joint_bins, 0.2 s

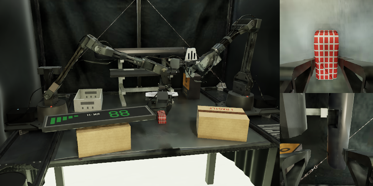R joints 11 -6 46 -84 98 41, 174 -221 255, 100 1 -1, 1 1 100, 54. L joints -6 38 -17 1 71 96, -32 -43 29, 1 0 -100, 16 99 0, 38. Camera -1068 220 459, 95 -14 -29, -15 -99 0

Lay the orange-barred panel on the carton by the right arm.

127 139 123 127 128 129 255 128 125 124 128 135 128 0
